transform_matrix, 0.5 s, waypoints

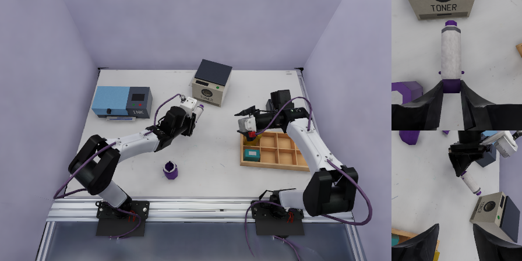R 290 -148 188, 16 85 -51, 80 19 57, 60. L 341 39 94, 71 -44 -55, -47 -88 9, 28. Camera -150 10 957, 47 1 -88, 0 -100 -1
right matrix: -0.581 0.797 0.163 0.290 0.497 0.190 0.847 -0.148 0.644 0.573 -0.507 0.188; gripper: 0.060
left matrix: 0.521 -0.475 0.710 0.341 -0.200 -0.876 -0.439 0.039 0.830 0.086 -0.551 0.094; gripper: 0.028

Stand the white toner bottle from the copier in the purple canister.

right matrix: -0.898 0.433 0.082 0.295 0.243 0.332 0.912 -0.073 0.368 0.838 -0.403 0.193
left matrix: 0.491 -0.748 0.448 0.286 -0.151 -0.579 -0.802 0.054 0.858 0.326 -0.397 0.139; gripper: 0.000
